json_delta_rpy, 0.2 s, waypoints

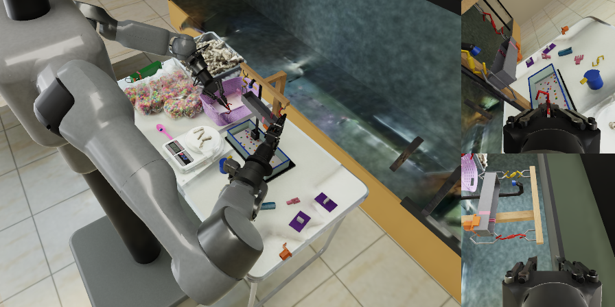R 497 -220 377, 88 48 6, -2 -9 100, 33. L 503 94 184, 19 -80 -58, -84 17 -51, 7. Camera -15 -706 1059, 35 53 -77, 83 -55 0

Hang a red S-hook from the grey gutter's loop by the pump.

{"right": {"position": {"x": 0.0, "y": 0.0, "z": -0.2}}, "left": {"position": {"x": 17.3, "y": -16.8, "z": 12.0}, "rotation": {"roll": -6.9, "pitch": 4.5, "yaw": 4.2}, "grip": 0.00}}
